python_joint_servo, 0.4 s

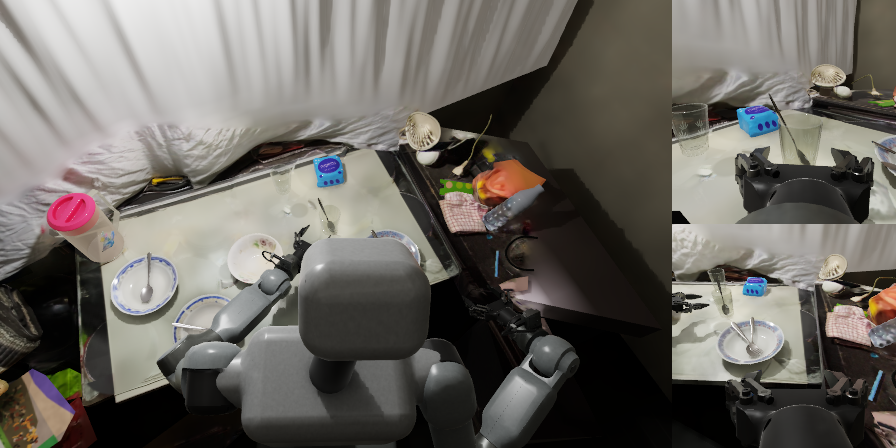R joints 84 -74 -85 117 3 -29 -79, 298 -455 227, 76 29 -58, 37 -93 2, 89. L joints 45 -61 18 -82 -31 -1 -8, 589 21 98, 84 -49 -23, -50 -87 0, 88. Camera -142 9 1372, 51 -3 -86, -2 -100 3
right.servo_j([1.467, -1.295, -1.482, 2.041, 0.054, -0.507, -1.382])
right.gripper.move(0.089)
left.servo_j([0.784, -1.068, 0.308, -1.429, -0.537, -0.025, -0.137])
left.gripper.move(0.088)

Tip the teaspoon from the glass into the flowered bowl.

left.servo_j([0.741, -1.124, 0.322, -1.328, -0.525, -0.051, -0.116])
left.gripper.move(0.089)
